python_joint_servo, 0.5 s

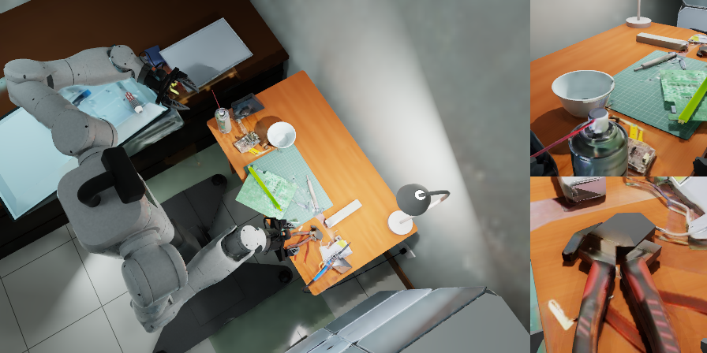R joints -114 -84 86 -117 28 38 -36, 379 -254 30, 69 -25 -68, -34 -94 0, 70. L joints 158 -22 -128 -96 -59 -23 -56, 309 332 184, 55 -78 -31, -82 -58 0, 69. Camera 193 -372 1393, 15 26 -95, 86 -51 0
right.servo_j([-1.993, -1.460, 1.500, -2.045, 0.480, 0.671, -0.624])
right.gripper.move(0.070)
left.servo_j([2.762, -0.390, -2.226, -1.669, -1.033, -0.402, -0.975])
left.gripper.move(0.069)

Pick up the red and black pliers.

right.servo_j([-1.934, -1.447, 1.511, -1.948, 0.487, 0.637, -0.591])
right.gripper.move(0.031)
